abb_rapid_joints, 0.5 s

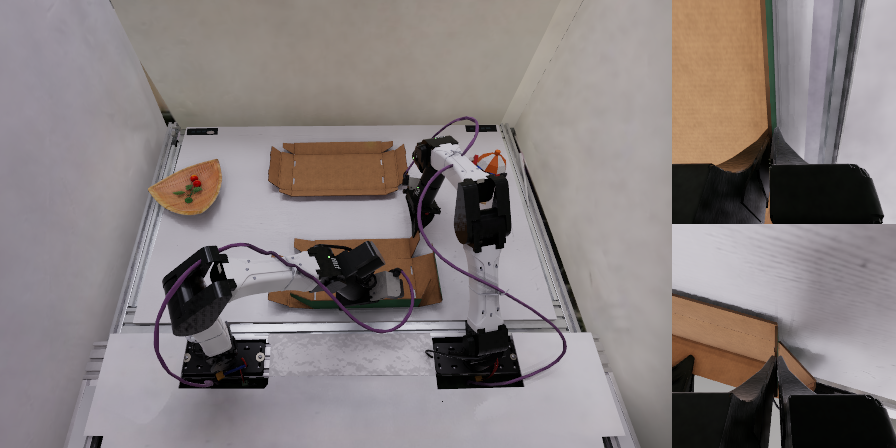R joints 10 134 110 -83 -18 3, 333 -188 28, -33 25 -91, 4 -96 -27, 2. L joints -67 95 61 -32 10 21, 126 -19 35, 1 -43 -90, -100 -2 0, 2. Camera -181 18 937, 51 1 -86, 0 -100 -1
T_ROB_R: MoveAbsJ [10.0,134.2,110.3,-83.2,-18.2,2.9], vmax, fine, tool0;
T_ROB_R: g_MoveTo 2.5;
T_ROB_L: MoveAbsJ [-66.7,95.1,60.9,-31.8,9.8,20.8], vmax, fine, tool0;
T_ROB_L: g_MoveTo 2.5;

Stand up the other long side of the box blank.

T_ROB_R: MoveAbsJ [16.0,115.9,93.4,-70.0,-8.5,13.2], vmax, fine, tool0;
T_ROB_R: g_MoveTo 0.0;
T_ROB_L: MoveAbsJ [-66.7,95.1,60.7,-32.0,9.4,20.4], vmax, fine, tool0;
T_ROB_L: g_MoveTo 0.0;
